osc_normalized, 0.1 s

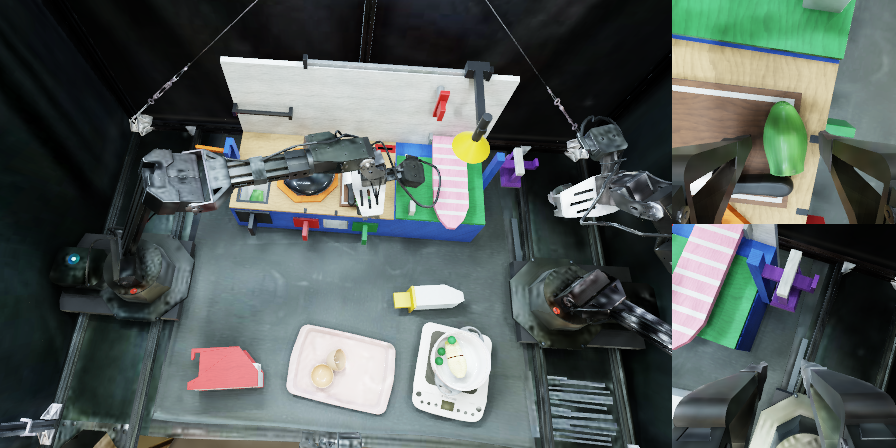R 150 -382 275, 48 18 -86, 32 -95 -1, 25. L 182 -26 127, 4 -14 -99, -99 -14 -2, 50. Camera -230 26 990, 38 1 -93, 6 -100 1

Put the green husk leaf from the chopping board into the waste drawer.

[0.000, 0.000, 0.000, 0.000, 0.000, 0.000, 0.15, 0.012, 0.001, -0.002, 0.003, -0.010, 0.009, 0.66]
